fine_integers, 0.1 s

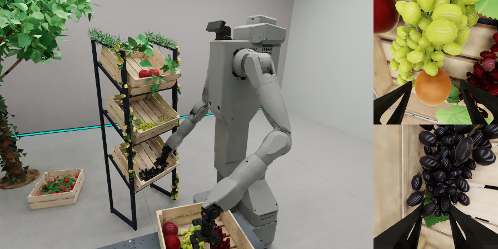R 425 -433 433, 36 -14 -92, 59 -73 35, 46. L 420 531 556, 17 10 -98, -98 -11 -18, 90. Camera 750 1244 1466, -31 -89 -34, -95 33 0
42533,-43347,43289,26600,10001,4230,4580,41994,53072,55593,-22027,19612,-910,8951

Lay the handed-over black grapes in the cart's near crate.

42550,-43366,43299,26592,9988,4223,1992,41732,53447,61395,-22063,19400,-1057,8995
